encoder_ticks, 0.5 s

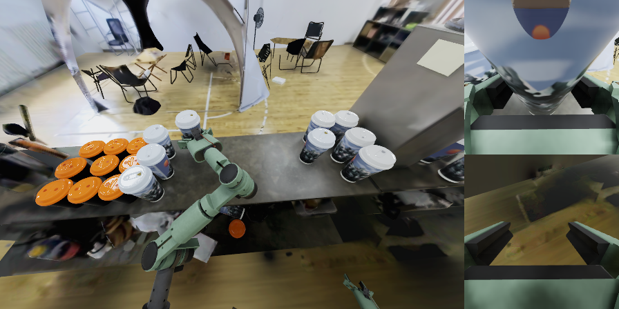R joints 111 -86 -75 -43 22 19 -14, 720 -429 -728, 72 -1 -70, -1 -100 0, 75. L joints -5 58 -35 -53 -8 99 -65, 862 668 95, 54 76 -35, 82 -58 0, 67. Torso joints 353. Base. Camera 549 354 483, 56 24 -79, 37 -93 -1
3313,1074,1191,1564,2296,2268,1890,75,1992,2705,1649,1443,1961,3173,1305,67,353,0,0,2048

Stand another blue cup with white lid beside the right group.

3313,1074,1191,1564,2296,2268,1890,75,2004,2738,1615,1421,1977,3170,1333,64,353,0,0,2049
